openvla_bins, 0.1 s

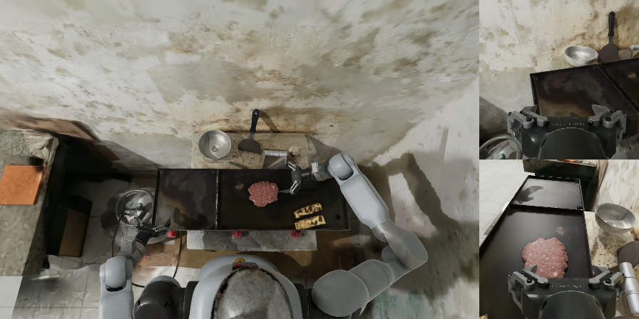R 170 93 1242, -77 22 61, -6 -96 27, 101. L -328 219 1142, 23 -51 83, 96 25 -11, 102. Camera 1326, 2 -38 -93

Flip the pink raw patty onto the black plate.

127 134 130 127 125 128 254 128 128 128 128 128 128 255
